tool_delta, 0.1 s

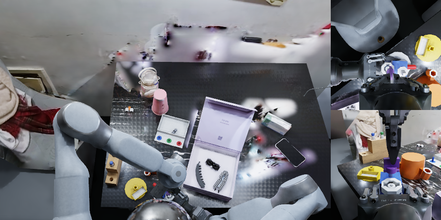R 9 1305 308, -70 39 59, 64 0 76, 48. L 30 1221 291, 1 100 1, -79 0 62, 7. Camera 1344, 1 87 49, 100 -1 0

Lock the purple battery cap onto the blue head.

R500500500500500500457 L501495507500500502493
